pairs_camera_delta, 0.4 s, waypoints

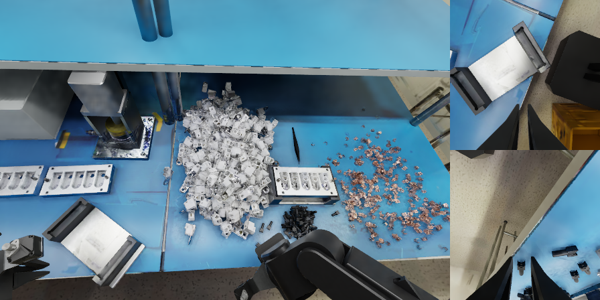R 121 260 486, 10 40 91, -52 -76 39, 20. L -306 199 343, 24 37 90, 41 80 -44, 9. Camera 553, 8 -50 -86

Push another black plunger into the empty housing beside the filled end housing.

R: position x=+6 y=-1 z=+4 rotation rx=+0.0 ry=+0.2 rz=+0.3 grip=+1 | L: position x=+0 y=+0 z=+0 rotation rx=+0.0 ry=-0.1 rz=+0.0
